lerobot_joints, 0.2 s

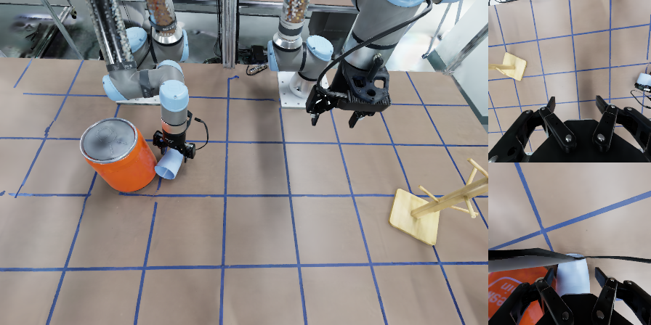R joints 103 -79 129 -143 -102 -150, 413 -195 38, 9 -18 -98, 30 94 -15, 87. L joints -89 -89 -88 -89 92 6, 508 262 369, 7 4 -100, -7 -100 -4, 87. Camera 860 17 805, -49 6 -87, 2 100 6
{"right_j1.pos": 103.0, "right_j2.pos": -79.3, "right_j3.pos": 129.2, "right_j4.pos": -143.3, "right_j5.pos": -101.7, "right_j6.pos": -150.4, "right_grip.pos": 100, "left_j1.pos": -89.0, "left_j2.pos": -89.0, "left_j3.pos": -87.6, "left_j4.pos": -88.7, "left_j5.pos": 92.0, "left_j6.pos": 6.0, "left_grip.pos": 99}

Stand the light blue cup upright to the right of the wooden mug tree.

{"right_j1.pos": 102.6, "right_j2.pos": -77.5, "right_j3.pos": 130.0, "right_j4.pos": -146.0, "right_j5.pos": -101.7, "right_j6.pos": -150.9, "right_grip.pos": 100, "left_j1.pos": -89.0, "left_j2.pos": -89.0, "left_j3.pos": -87.6, "left_j4.pos": -88.7, "left_j5.pos": 92.0, "left_j6.pos": 6.0, "left_grip.pos": 100}
